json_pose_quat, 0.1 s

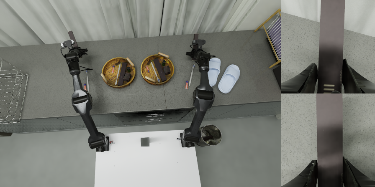R 587 -402 66, 68 -8 -72, -12 -99 -1, 28. L 618 432 131, 73 21 -65, 29 -96 1, 27. Camera -43 -8 1017, 33 2 -94, -5 -100 -3
{"right": {"position": [0.587, -0.402, 0.066], "rotation": [0.020, 0.927, -0.059, 0.371], "gripper": 0.028}, "left": {"position": [0.618, 0.432, 0.131], "rotation": [0.058, -0.898, -0.133, -0.416], "gripper": 0.027}}

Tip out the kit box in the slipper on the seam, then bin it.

{"right": {"position": [0.619, -0.407, 0.124], "rotation": [0.027, 0.907, -0.058, 0.417], "gripper": 0.025}, "left": {"rotation": [0.058, -0.897, -0.133, -0.416], "gripper": 0.025}}
